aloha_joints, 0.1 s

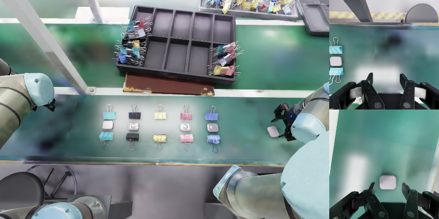R joints 47 -94 139 -136 -90 216, 345 -442 48, 0 0 -100, -98 -20 0, 65. L joints 97 -97 124 -118 -91 8, 376 487 142, 0 0 -100, 0 100 0, 65. Camera 81 18 777, 43 1 -90, 2 -100 0
[1.698, -1.694, 2.167, -2.056, -1.581, 0.137, 0.74, 0.814, -1.638, 2.431, -2.377, -1.566, 3.776, 0.74]

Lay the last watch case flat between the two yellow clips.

[1.698, -1.694, 2.167, -2.056, -1.581, 0.137, 0.75, 0.814, -1.613, 2.442, -2.411, -1.566, 3.775, 0.74]
